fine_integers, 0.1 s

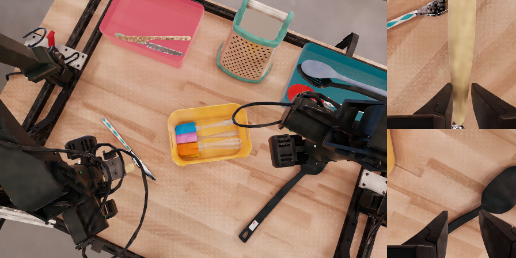R 31 -200 151, 1 -1 -100, 49 -87 1, 24. L -202 199 96, 1 1 -100, -74 -68 -1, 14. Camera -102 6 700, 15 6 -99, 39 -92 0
3144,-19985,15140,30274,7905,58,2372,-20196,19864,9618,-28671,12613,-90,1439

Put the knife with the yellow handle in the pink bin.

3134,-19978,15135,30279,7913,64,2424,-20395,19981,9480,-28682,12672,-94,0
